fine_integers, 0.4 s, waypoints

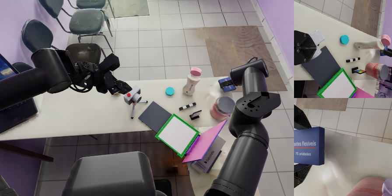R 585 -548 51, 35 7 -94, -23 97 -1, 68. L 477 -2 218, 13 -63 -77, -98 -21 0, 0. Camera 81 -72 919, 45 -2 -89, -4 -100 0
58475,-54784,5078,-3238,27639,391,6764,47742,-162,21788,20248,-16392,7343,0

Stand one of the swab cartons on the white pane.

61742,-53353,13031,-7574,26253,138,6450,47732,-164,21778,20256,-16384,7354,0
